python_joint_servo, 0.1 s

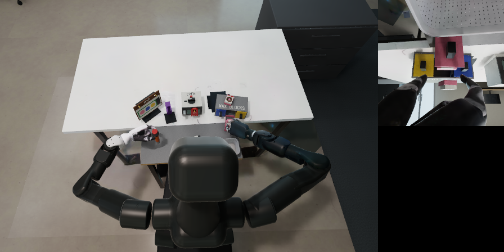R joints -55 -68 75 -15 -77 -2 -5, 462 -221 102, 74 -5 -67, 7 100 0, 54, tips 0 86 170, 0 156 180, -12 94 122, -29 102 125, -46 106 121. L joints -29 55 -36 6 -54 -4 -37, 386 191 168, -43 -90 -2, 90 -43 2, 22, tips -2 108 157, -2 156 162, 11 110 106, 31 106 108, 49 108 108. Camera -92 20 1174, 46 0 -89, -2 -100 -1
right.servo_j([-0.956, -1.179, 1.308, -0.270, -1.340, -0.043, -0.083])
right.gripper.move(0.054)
right.move_thumb(0.000, 0.086, 0.170)
right.move_index(0.000, 0.156, 0.180)
right.move_middle(-0.012, 0.094, 0.122)
right.move_ring(-0.029, 0.102, 0.125)
right.move_little(-0.046, 0.106, 0.121)
left.servo_j([-0.504, 0.954, -0.621, 0.112, -0.949, -0.071, -0.638])
left.gripper.move(0.022)
left.move_thumb(-0.002, 0.108, 0.157)
left.move_index(-0.002, 0.156, 0.162)
left.move_middle(0.011, 0.110, 0.106)
left.move_ring(0.031, 0.106, 0.108)
left.move_little(0.049, 0.108, 0.108)

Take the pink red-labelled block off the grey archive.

right.servo_j([-0.944, -1.177, 1.291, -0.268, -1.338, -0.055, -0.079])
right.gripper.move(0.061)
right.move_index(0.000, 0.155, 0.180)
left.gripper.move(0.000)
left.move_index(-0.002, 0.155, 0.161)
